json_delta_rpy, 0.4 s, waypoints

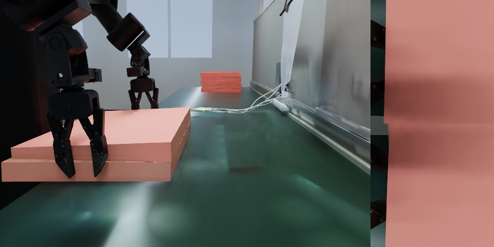R 52 -263 29, 7 2 -100, 100 5 7, 46. L 58 286 28, 7 -3 -100, -100 -1 -7, 46. Camera 314 -853 239, -10 98 -18, 100 10 0

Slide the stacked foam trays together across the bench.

{"right": {"position": {"x": -7.3, "y": 8.4, "z": -0.9}, "rotation": {"roll": 2.3, "pitch": 0.2, "yaw": 0.9}}, "left": {"position": {"x": -5.7, "y": -26.5, "z": 0.4}, "rotation": {"roll": -2.1, "pitch": -0.2, "yaw": 0.0}}}
